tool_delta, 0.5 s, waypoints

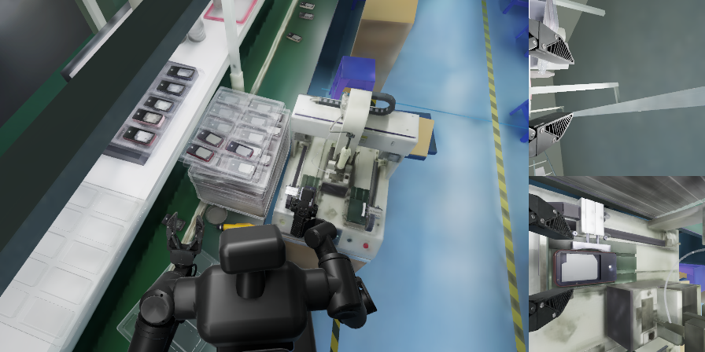R 179 1251 571, 20 70 68, 96 0 -29, 67. L -258 866 357, 13 -64 76, 99 9 -10, 68. Camera 1350, -1 87 50, 100 1 0

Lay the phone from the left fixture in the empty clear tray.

R496500510501501499500 L500500500500500500499
